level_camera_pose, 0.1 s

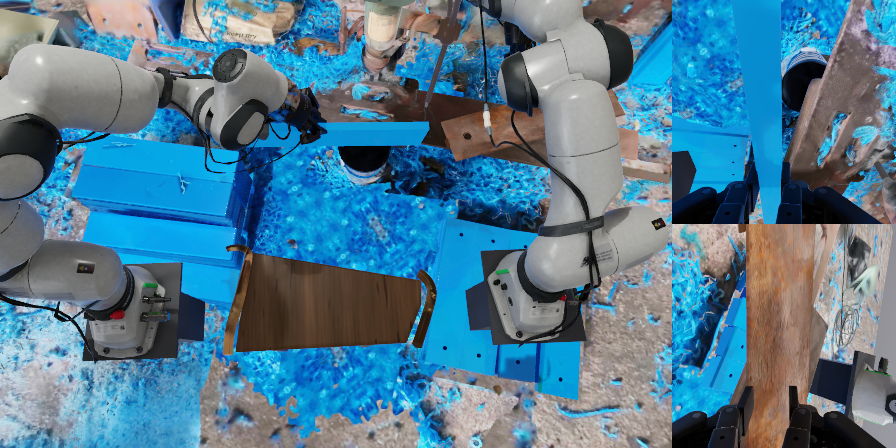R 512 1098 712, 24 62 -75, 20 -78 -59, 34. L -37 1005 540, 43 89 14, -3 -14 99, 22. Camera 1163, 0 96 28, 100 0 0
R628774428524562425520422441034 L491751385543589514497486599022

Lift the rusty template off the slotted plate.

R631777429523560423517420443034 L491751385543589514497486599000
